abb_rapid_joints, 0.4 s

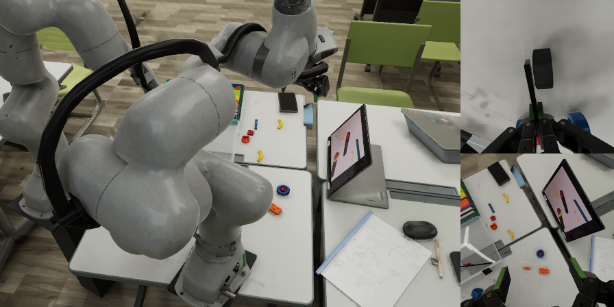R joints -3 -63 -8 -161 -3 126 -6, 345 -363 393, 47 1 -88, 0 -100 -1, 87. L joints -60 9 -9 -153 13 159 33, 145 -75 35, 4 5 -100, -93 38 -2, 6. Camera -476 -591 962, 64 34 -69, 48 -88 0
T_ROB_R: MoveAbsJ [-3.3,-63.3,-8.3,-160.9,-3.1,125.7,-6.1], vmax, fine, tool0;
T_ROB_R: g_MoveTo 87.4;
T_ROB_L: MoveAbsJ [-59.5,9.0,-9.2,-152.6,13.0,159.0,32.6], vmax, fine, tool0;
T_ROB_L: g_MoveTo 6.3;

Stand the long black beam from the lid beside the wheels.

T_ROB_R: g_MoveTo 87.5;
T_ROB_L: MoveAbsJ [-60.0,11.1,-8.3,-152.2,14.7,160.6,31.2], vmax, fine, tool0;
T_ROB_L: g_MoveTo 0.3;
